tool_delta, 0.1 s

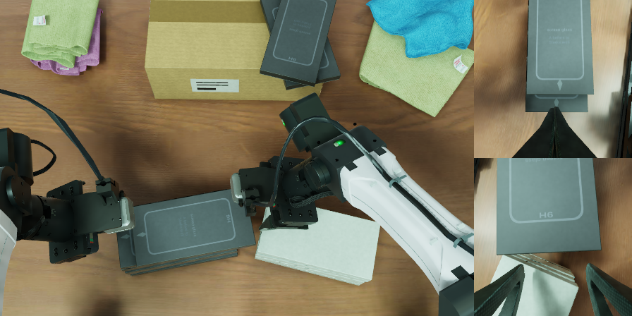R 41 787 205, -52 85 -10, -14 3 99, 59. L -190 739 163, 51 85 10, 17 1 -98, 0. Camera 904, 0 94 35, 100 0 0

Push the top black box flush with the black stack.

R487501502499492493501
